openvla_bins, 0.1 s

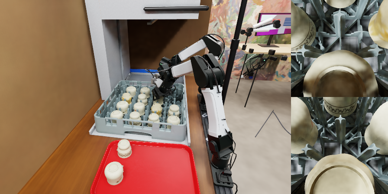R 104 -49 1144, -51 86 5, -57 -38 73, 65. L 84 3 1052, -28 53 80, 83 -28 48, 68. Camera 624, -2 -87 -49

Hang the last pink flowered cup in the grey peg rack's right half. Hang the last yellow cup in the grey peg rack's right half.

128 128 128 128 128 128 64 128 128 128 128 128 128 71
